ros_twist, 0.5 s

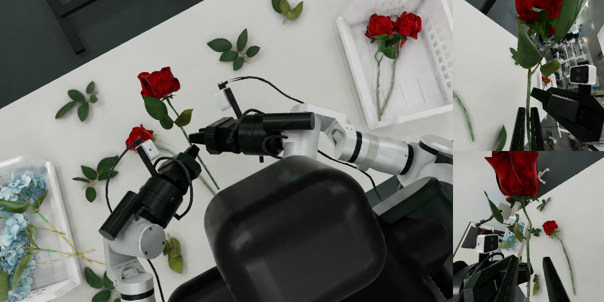R 336 -8 251, 49 76 -43, 19 -57 -80, 35. L 312 24 238, 49 -75 -45, -12 -57 81, 6. Camera 143 25 1175, 14 -8 -99, -46 -89 0

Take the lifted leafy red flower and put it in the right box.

right_twist: {linear: {x: 0.023, y: 0.040, z: -0.023}, angular: {x: 0.02, y: 0.01, z: -0.01}}
right_gripper: {position: 0.000}
left_twist: {linear: {x: 0.000, y: 0.000, z: 0.000}, angular: {x: 0.00, y: 0.00, z: 0.00}}
left_gripper: {position: 0.000}
